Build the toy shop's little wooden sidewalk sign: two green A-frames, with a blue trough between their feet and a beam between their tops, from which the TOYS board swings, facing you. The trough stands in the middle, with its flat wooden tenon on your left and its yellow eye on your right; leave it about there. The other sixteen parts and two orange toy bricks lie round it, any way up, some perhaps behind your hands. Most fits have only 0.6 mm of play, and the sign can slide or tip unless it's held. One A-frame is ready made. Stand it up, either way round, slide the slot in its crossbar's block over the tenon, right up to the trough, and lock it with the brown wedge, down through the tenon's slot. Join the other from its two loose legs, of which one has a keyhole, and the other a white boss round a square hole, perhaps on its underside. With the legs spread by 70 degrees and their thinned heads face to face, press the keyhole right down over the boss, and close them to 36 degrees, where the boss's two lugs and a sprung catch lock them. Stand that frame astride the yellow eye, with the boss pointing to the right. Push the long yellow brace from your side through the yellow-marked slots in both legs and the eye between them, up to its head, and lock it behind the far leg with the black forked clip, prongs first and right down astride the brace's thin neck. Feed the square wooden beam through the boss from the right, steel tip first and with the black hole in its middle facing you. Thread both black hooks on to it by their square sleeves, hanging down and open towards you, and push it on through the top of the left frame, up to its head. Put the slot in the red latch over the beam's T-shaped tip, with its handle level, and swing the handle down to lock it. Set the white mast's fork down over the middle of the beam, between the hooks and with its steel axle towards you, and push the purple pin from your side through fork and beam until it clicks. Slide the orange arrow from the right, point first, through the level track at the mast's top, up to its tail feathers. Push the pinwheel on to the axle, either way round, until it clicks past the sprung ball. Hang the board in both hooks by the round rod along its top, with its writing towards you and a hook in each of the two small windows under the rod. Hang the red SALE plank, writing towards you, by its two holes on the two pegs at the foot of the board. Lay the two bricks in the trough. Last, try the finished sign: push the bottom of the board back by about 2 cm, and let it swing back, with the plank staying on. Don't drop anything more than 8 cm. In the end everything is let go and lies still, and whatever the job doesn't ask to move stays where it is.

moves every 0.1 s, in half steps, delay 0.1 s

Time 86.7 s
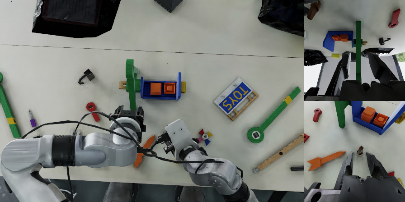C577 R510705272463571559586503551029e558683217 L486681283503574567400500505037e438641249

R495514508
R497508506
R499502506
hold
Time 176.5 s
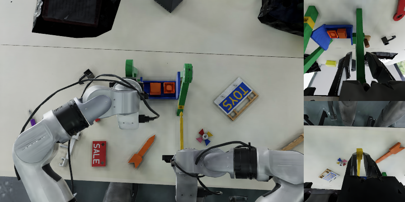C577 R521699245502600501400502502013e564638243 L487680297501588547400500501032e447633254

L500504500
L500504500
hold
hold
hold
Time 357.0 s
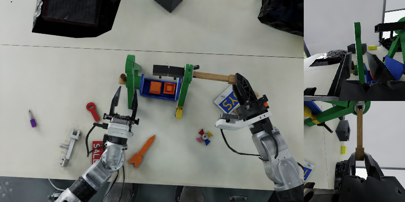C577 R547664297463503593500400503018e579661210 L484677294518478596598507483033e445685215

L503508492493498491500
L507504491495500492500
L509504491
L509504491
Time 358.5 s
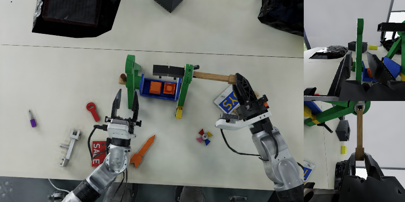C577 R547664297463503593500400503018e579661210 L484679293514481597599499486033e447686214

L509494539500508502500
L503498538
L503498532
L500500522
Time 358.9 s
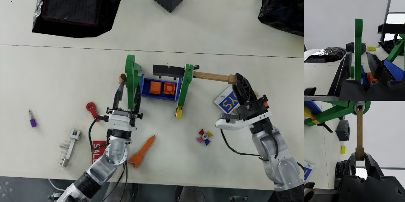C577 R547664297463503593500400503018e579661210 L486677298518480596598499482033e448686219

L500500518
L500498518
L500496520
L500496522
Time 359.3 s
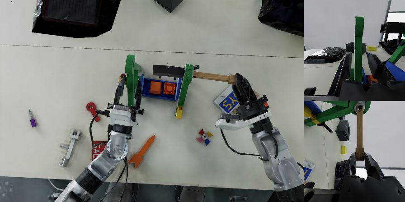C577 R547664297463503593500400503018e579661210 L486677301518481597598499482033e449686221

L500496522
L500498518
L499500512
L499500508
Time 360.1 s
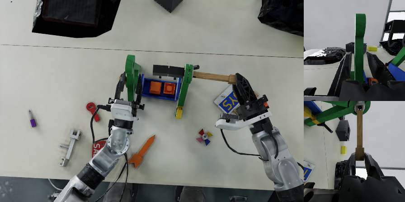C577 R547664297463503593500400503018e579661210 L487677304518481597598499482033e450685223

hold
hold
hold
L500500500502500500466
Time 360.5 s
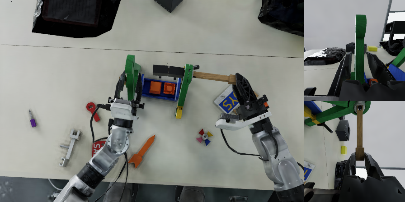C577 R547664297463503593500400503018e579661210 L487676304518481597598499482033e450685224

L500500500502502500466
L500500500502502500479
L504500498500502500484
L502500498500502500484
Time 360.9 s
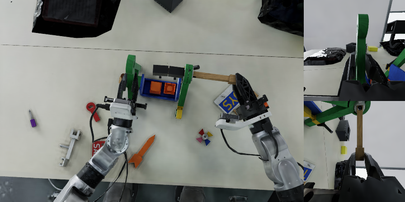C577 R547664297463503593500400503018e579661210 L486676305517481597598499482016e450685224

L502500498500502500484
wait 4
R494500501
R488500499498502500490
R486502499
R486500499498504500490
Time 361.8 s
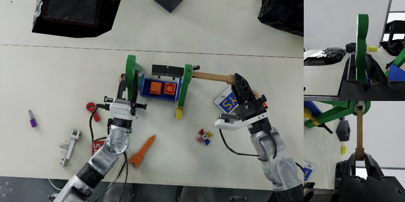C577 R546664297464503593500400504018e579662210 L486676304518481596598499481016e450685224

R484500499
R486498499
R484498501
R482498502
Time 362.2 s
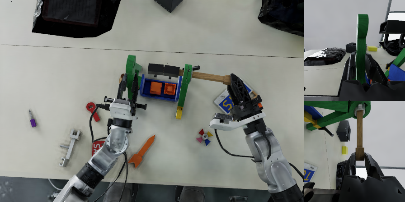C577 R544664297466504594501400505018e578663210 L486676304518481596598499481016e450685224

R482500502
R482500502
R482500504
R484500503
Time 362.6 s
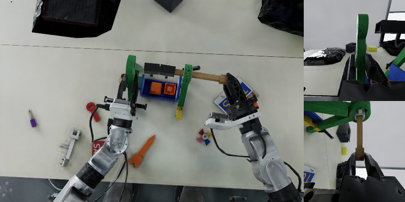C577 R541664297466504594501400505018e578664212 L486677304518481596598499481016e450685223

R484500501
R482498502
R482500502
R482500502
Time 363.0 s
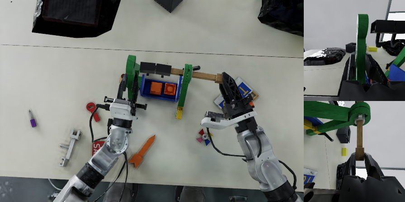C577 R539664298466504594501400505018e577665213 L486677304518481596598499481016e450685223

R482500502
R482500502
R488500501
R492500501
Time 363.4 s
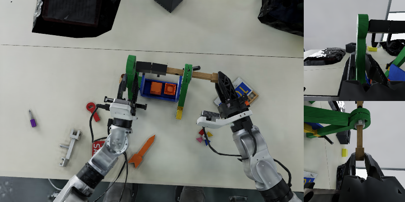C577 R537664298466504594501400505018e576666214 L486677304518481596598499481016e450685223

R496500500
R496500500
R496500498
R496500498
R496500498
hold
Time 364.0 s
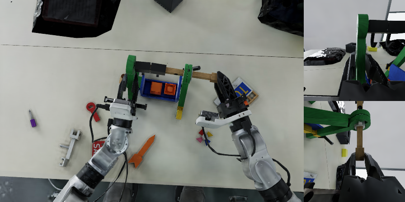C577 R536664298466504594501400505018e576666214 L486677304518481596598499481016e450685223

hold
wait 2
R494498501
R490498501
R490498501
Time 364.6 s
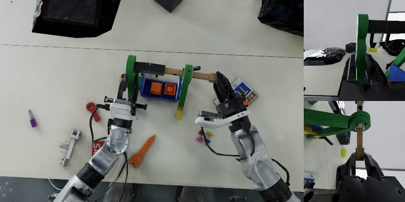C577 R536664298465504594501400505018e575667215 L486677304518481596598499481016e450685223

R490498501
R490500501
R488498501
R486498501
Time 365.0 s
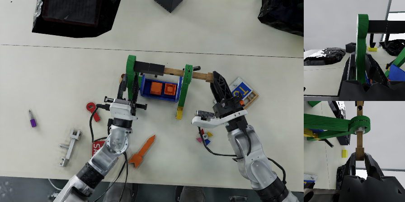C577 R534664298465504594501400505018e575667216 L486677304518481596598499481016e450685223

R484498501
R484498501
R482500502
R478500502
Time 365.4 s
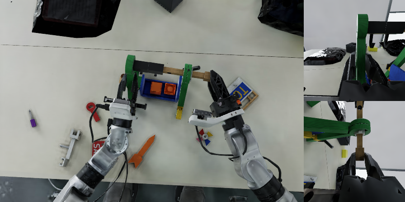C577 R532664299467504594500400505018e574668217 L486677304518481597598499482016e450685223

R480500502
R484500501
R484500499
R484500499
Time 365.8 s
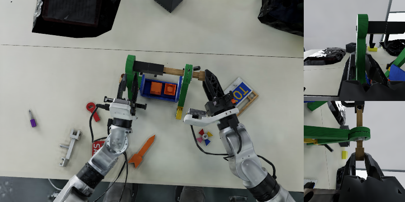C577 R529664299466504594501400505018e572669219 L486677304518481596598499482016e450685223

R482500500
R480498500
R480500498
R480500498500496500490
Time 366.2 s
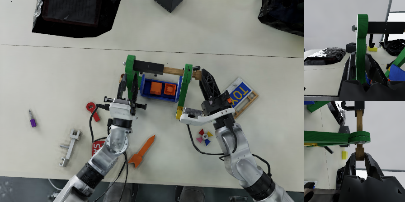C577 R527664300467504594501400505018e571670220 L486677304518481596598499482016e450685223

R478498498
R482498500
R488498497
R490500497
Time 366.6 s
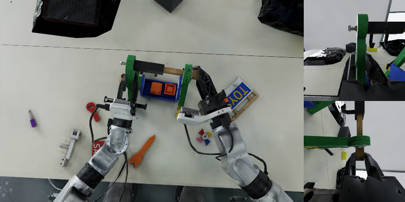C577 R526664300467505594500400505018e570671221 L486677304518481596598499482016e450685223

R490500497
R490500497
R490500497
R490500497
R490500497
R492500497
R494500499
R494500499
R494500499
R496500498500498500524
R496500498500498500524
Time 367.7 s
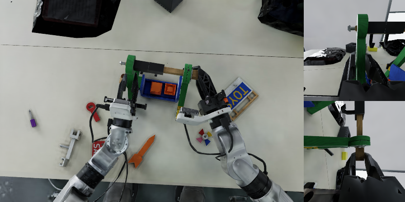C577 R525664300466504594500400504019e570671221 L486676304518481596598499481016e450685223

R498500500500498500519
R510506503
R510506503
R510504503
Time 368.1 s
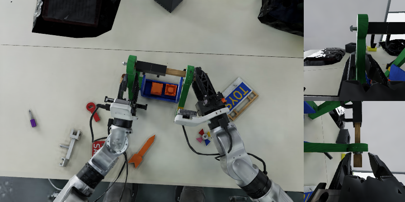C577 R523663299464503593501400504040e570671221 L487677304519481596598499480016e450685223

R508504501
R504502502
hold
hold
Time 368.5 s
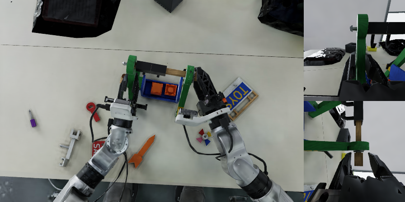C577 R524664300464504593500400504040e570671221 L487677304519481596598499481016e450685223

hold
hold
L500500502500498500524
L500500502500498500524
L500500502500500500519
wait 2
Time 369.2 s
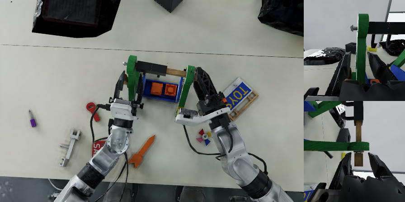C577 R524664300464504593500400504040e570671221 L487677304518481596598499481037e450685223

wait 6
R515500489 L496492480
R528500479 L493484461
R538498473 L491478445
R534492471 L495476440
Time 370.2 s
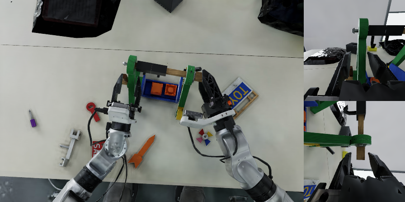C577 R528665298466505594499400505040e572670218 L485675301518481596598499481037e447685221

R536492471 L500478450505508506507
R534490471 L504480459507514513507
R536490471 L508490477510528527500
R536490471 L513498489511538539500
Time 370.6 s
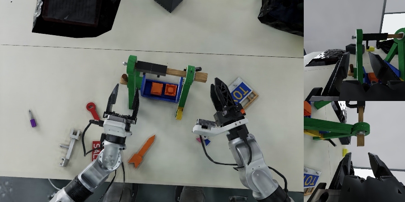C577 R535665293466505594499400505040e576667211 L485672293525480595597505476042e441683216

R523492482 L506504495512542547500
R507490491 L500510498510542549500
R500494498 L492510497510540549500
L486510497511538551500
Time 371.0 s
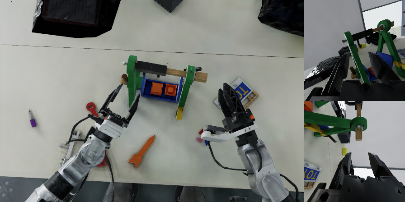C577 R539664290465504594500400504040e578664206 L486672292554485583581535453043e432675218

L478510498509534553500
L474512498507532556500
L466516501503528556500
L462518503503524558500
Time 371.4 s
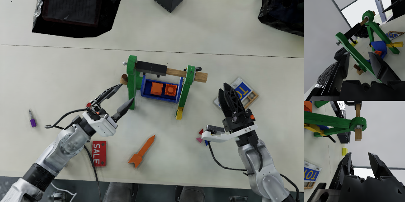C577 R539664290465504594500400504040e578664206 L484675291574503567552561440043e426665222

L455524508499522560500
L451528508497520562500
L443538511493516563500
L441548509488514565500
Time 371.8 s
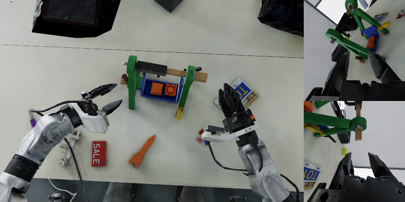C577 R539664290465504594500400504040e578664206 L478678291578531554516574434043e424657225

L439556511482510564500
L437562510478506564500
L438566507471504563500
L442566503467502563500
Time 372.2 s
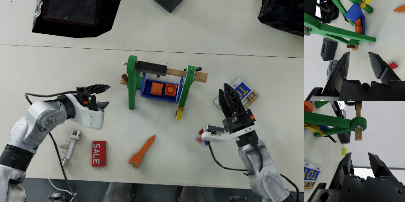C577 R539664290465504594500400504040e578664206 L470687292564564542481567428043e425653230

L448562501463500559500
L447558495461498560500
L449544492461496558500
L447532491461494560500
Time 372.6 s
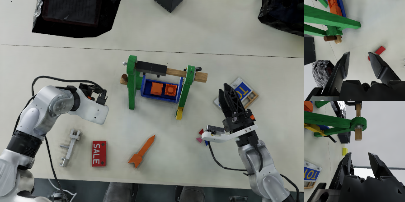C577 R539664290465504594500400504040e578664206 L463696292538590524458539418043e429652237

L447516491465490555500
L449502490469488553500
L459498494477488538500
L472496496486490523500
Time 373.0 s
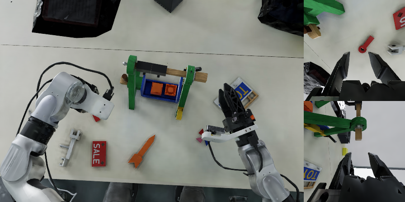C577 R539664290465504594500400504040e578664206 L457699290507600505451508413043e434651244

L484498499495492510500
L492496503498494504500e500486504
L497496506e500488502
L498496504
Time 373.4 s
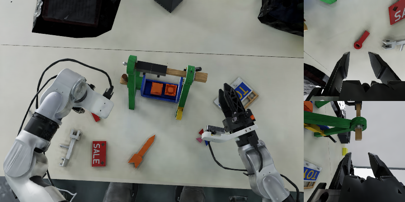C577 R539664290465504594500400504040e578664206 L454699289497600500452499412043e436650246

L496498504
L500496504
hold
hold
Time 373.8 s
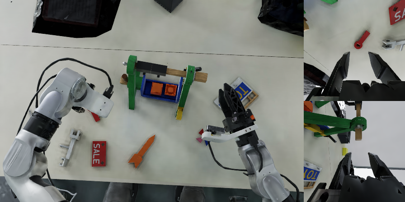C577 R539664290465504594500400504040e578664206 L454698289498600500453499412043e436649246

hold
hold
L498514502
L498528504502498500500
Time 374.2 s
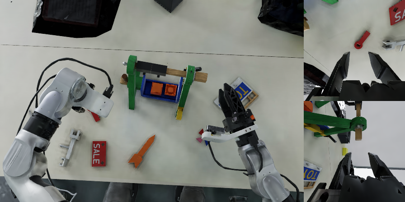C577 R539664290465504594500400504040e578664206 L454699290499600501454500411043e436649246

L500538502
L502538500
L500532500
L498520498e502494504
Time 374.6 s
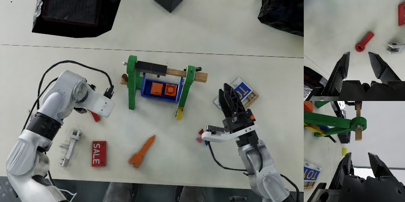C577 R539664290465504594500400504040e578664206 L454704290500600501455501411043e436651246

L498518496e500492504
L499518494
L502522496
L502520498
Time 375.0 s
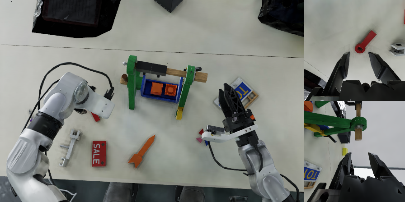C577 R539664290465504594500400504040e578664206 L453706290499600502455501411043e437650247

L504522496
L502516496
L502510498
L500506498
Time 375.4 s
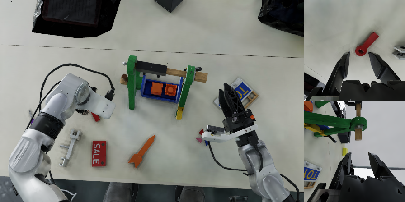C577 R539664290465504594500400504040e578664206 L454709290499600502456501410043e437651247

L502506496
L502506496
L502506496
L500504498
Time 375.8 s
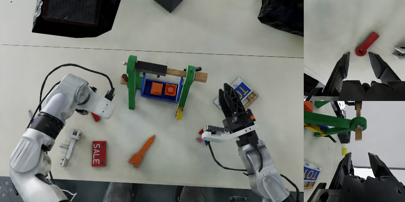C577 R539664290465504594500400504040e578664206 L454709290499600501456501410043e437652247

hold
L500502498500500500460
L500502498500500500460
L500500500500500500470
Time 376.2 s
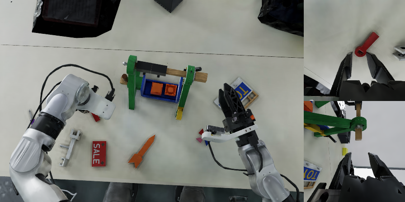C577 R539664290465504594500400504040e578664206 L454709290499600501455501411028e437652247

L500500500500500500474
L500500500500500500474
L500500500500500500474
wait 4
L500474500
L500448500
L522444496503500492490
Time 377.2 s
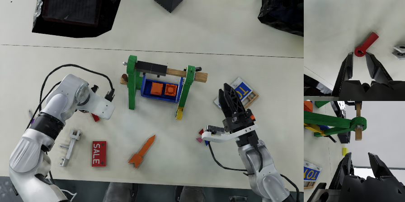C577 R539664290465504594500400504040e578664206 L453708290498600501455500411026e437651246

L545454490504500482490
L582470473503496470490
L605478461499490462490
L625474457497478460490
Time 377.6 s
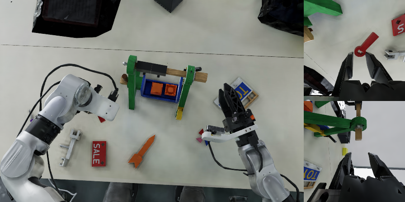C577 R539664290465504594500400504040e578664206 L461701287509600502456506410026e435649245

L631468462493468462490e515500515
R470526477503482490483 L632468470494468472490e535502531
R442550455504464480483 L622472477492470483490
R420572435502450474491 L618472476498480498490
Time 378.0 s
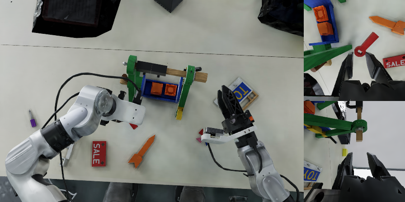C577 R537666288460504592498400503029e579663205 L484697281528596502473510404026e438649248

R415578429500446476500 L612464476503488508490
R415582425496444478500 L569474484505494510490
R415584425492444479500 L521492492503494506490
R424578432490446479500 L496500502
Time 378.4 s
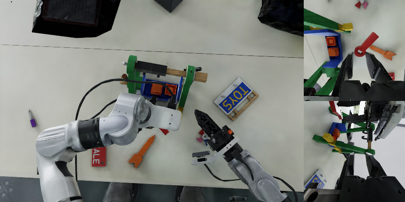C577 R524678276435511575483401499024e579663204 L501692277526597504478510403026e451649255

R432574438490452481500 L502496502
R454556452491466487500 L502496502
R469540465491478493500 L502496502
R484520481494488497500 L502496502
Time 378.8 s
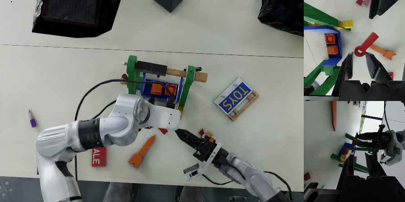C577 R514689267420521556473404497024e578664207 L500692277525597505480510402026e451649255

R491508491496494500500 L502496502
R495504494
R496502496
R496502496
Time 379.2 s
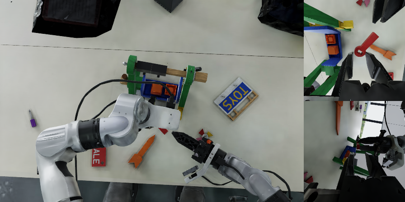C577 R513690266418523553472404497024e578664208 L500692277525597505480510403026e451649255

R496502496
R498502498
hold
hold
hold
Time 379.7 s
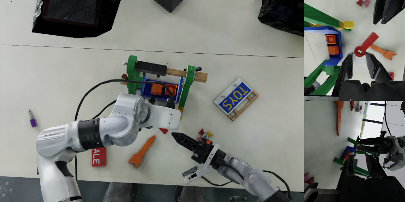C577 R513690265418523553472404498024e578665208 L500692277525597505480510403026e451649255

hold
R487504507502502500500
R475508514502504500500
R472512519
R477514518500504496500
R481512516
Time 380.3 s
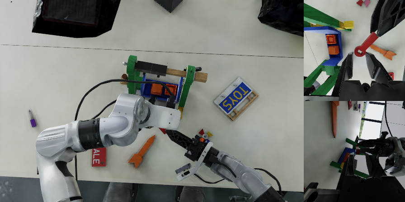C577 R508691267418521554474404498024e576668210 L500692277525597505480511403026e451649255

R491510509
R493508507
R491508509
R487506511
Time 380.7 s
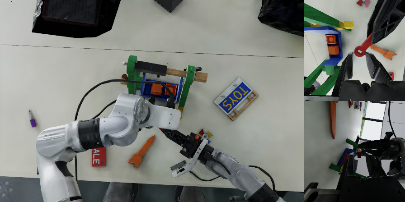C577 R506692269419522554473404499024e574670211 L500692277525597505480511403026e451649255

R489506511
R489508509
R493506507
R496504502
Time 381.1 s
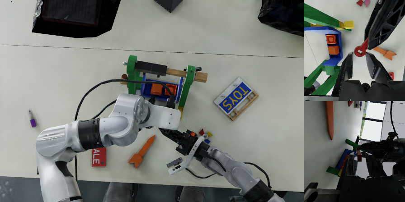C577 R504692271419522554473404499024e572672213 L500692277525597505480511403026e451649255

hold
hold
hold
R498500500502500498476
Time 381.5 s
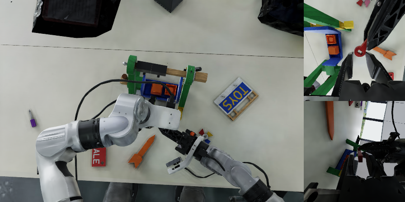C577 R503693271419522555473404499024e572672214 L500692277525597505480511403026e451649255

R498500500502500498476
R498498500502500500489
R500502500500500500493
R500500500500500500493
